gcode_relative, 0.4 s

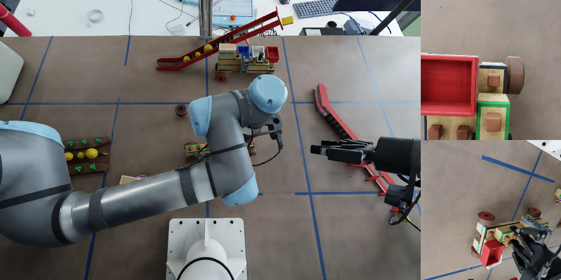R 308 -299 258, 35 63 -69, -32 77 55, 72. L 372 -101 95, -3 9 -100, -99 -10 2, 32. Camera 184 -5 699, 32 -2 -95, -3 -100 1

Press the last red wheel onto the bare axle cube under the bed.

T1 G91 G1 X0.0 Y0.0 Z0.0 A0.0 B0.0 C0.0 S71.3
T2 G91 G1 X0.2 Y0.3 Z-4.1 A0.0 B0.0 C0.0 S0.1
